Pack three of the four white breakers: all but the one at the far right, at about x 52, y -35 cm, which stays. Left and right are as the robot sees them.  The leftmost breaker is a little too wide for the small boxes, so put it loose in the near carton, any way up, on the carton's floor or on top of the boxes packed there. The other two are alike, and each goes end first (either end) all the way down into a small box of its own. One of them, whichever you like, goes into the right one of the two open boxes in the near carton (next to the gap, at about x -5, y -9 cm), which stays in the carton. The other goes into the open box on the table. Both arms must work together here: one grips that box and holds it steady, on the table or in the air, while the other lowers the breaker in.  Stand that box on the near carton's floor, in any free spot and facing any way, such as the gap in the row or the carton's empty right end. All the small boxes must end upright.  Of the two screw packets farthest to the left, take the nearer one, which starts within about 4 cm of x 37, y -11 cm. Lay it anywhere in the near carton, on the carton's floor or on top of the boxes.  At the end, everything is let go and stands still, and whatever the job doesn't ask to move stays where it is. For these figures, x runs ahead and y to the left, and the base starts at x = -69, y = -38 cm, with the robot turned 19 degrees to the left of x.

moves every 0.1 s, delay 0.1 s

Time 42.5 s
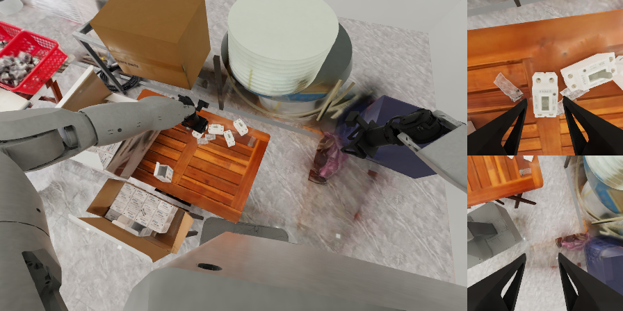C569 R602656317472594521561500579055e663592208 L461707361509599513588499452058e395594285 E509569

L500507498500501501489
L499505498500501501489
L499503499500500500489
L499502499500500500489
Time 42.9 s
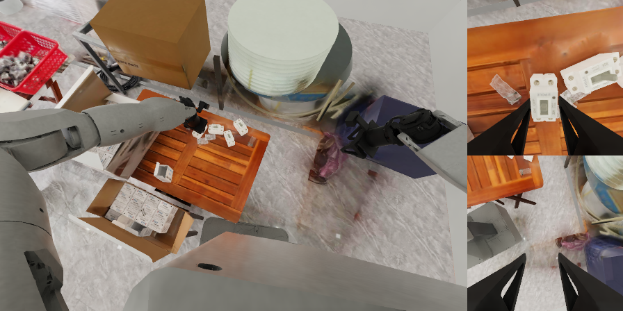C569 R602656317472594521561500579055e663592208 L461708361508599513588499452043e396595285 E509569

L498503499500500500489
L498503499500500500489
L499503499500500500489
L499503498500500500494
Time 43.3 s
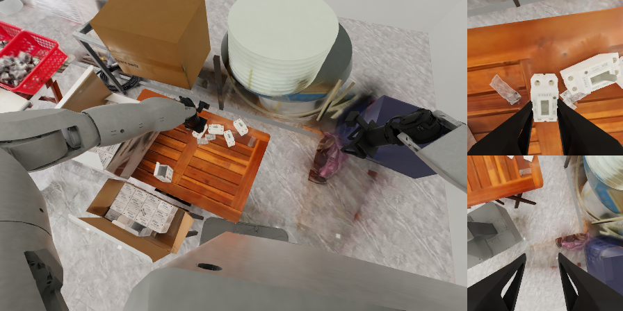C569 R602656317472594521561500579055e663592208 L461708361508599513588499452035e396595285 E509569

L499502499500500500494
L499503499500500500494
L499503499500500500505
L499503499
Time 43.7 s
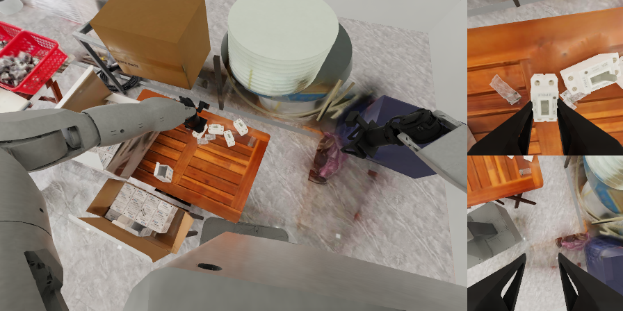C569 R602656317472594521561500579055e663592209 L461708361508599513588499452035e396595285 E509569

L499503498
R496502501 L499500499
R492503502500501500500 L499498499
R482506504500503500500 L499492499
R473509504501504501500 L500486499
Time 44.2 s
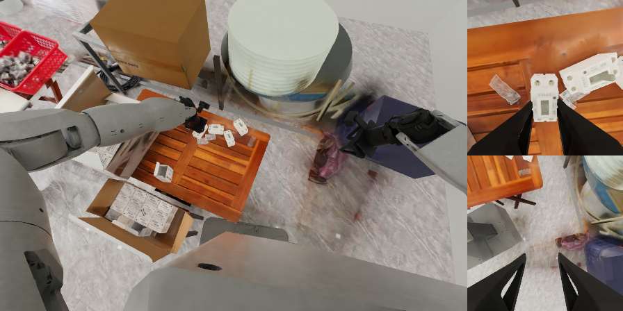C569 R600657318474594522563499578055e663593210 L462707360509599513587498451035e395594285 E509569

R460512505501505502500 L497479500
R455511506500505501500e504479540 L496472503
R447509517502509500500e499482554 L495465502
R433512523503513499500e491487567 L493461498
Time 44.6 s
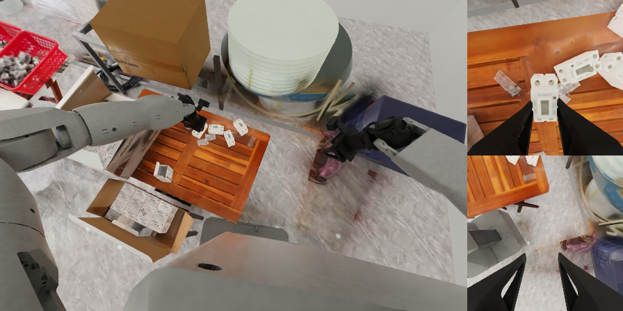C569 R589662317471593522565502576055e661594215 L462700359509599513587498451035e392591284 E509569

R413520522502515500500e477505574 L487461489500502501500
R395528520501517500500e462525578 L482462483
R384531521501518500500e447542579 L475464475500502501500
R380532521501518499500e435553576 L471466470500503501500
